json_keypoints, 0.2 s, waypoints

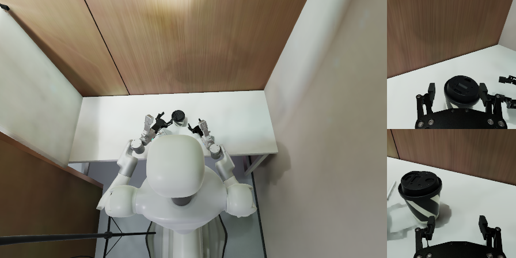R 516 -60 84, 87 45 -21, 46 -89 2, 70. L 521 111 159, 80 -59 -7, -59 -81 9, 70. Camera -113 -45 1230, 45 0 -89, -1 -100 0
{"right": {"points": [411.1, -113.3, 108.9, 494.9, -19.8, 82.6, 536.3, -99.9, 84.6]}, "left": {"points": [424.6, 181.7, 167.3, 494.5, 74.3, 162.9, 547.4, 147.0, 154.6]}}

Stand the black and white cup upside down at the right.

{"right": {"points": [408.2, -89.3, 100.1, 486.9, 6.2, 66.4, 531.1, -72.4, 67.8]}, "left": {"points": [409.3, 189.3, 172.2, 473.2, 78.2, 169.0, 528.8, 147.2, 152.2]}}
